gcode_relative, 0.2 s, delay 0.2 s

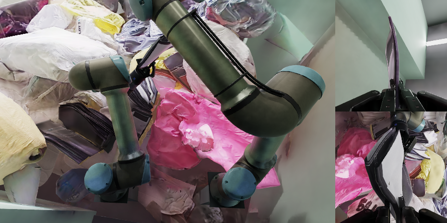R 555 11 638, 21 -1 -98, 81 55 17, 15. L 584 89 444, 36 -70 62, 53 70 48, 6. Camera -113 -13 1144, 48 3 -88, 4 -100 -1

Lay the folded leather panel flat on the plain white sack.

T1 G91 G1 X0.0 Y-0.2 Z-0.2 A0.1 B0.0 C-0.4 S14.3
T2 G91 G1 X0.1 Y-0.1 Z-0.5 A0.0 B0.0 C0.0 S0.0
